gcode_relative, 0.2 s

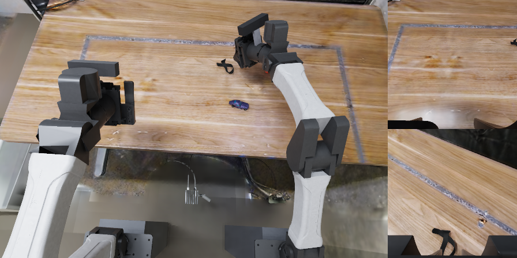R 624 -102 101, 68 48 -55, 59 -81 2, 28. L 336 245 228, 73 0 -69, -1 -100 0, 74. Camera 71 43 797, 36 0 -93, 5 -100 2

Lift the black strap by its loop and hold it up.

T1 G91 G1 X3.7 Y2.6 Z-2.0 A0.0 B0.0 C0.0 S28.0
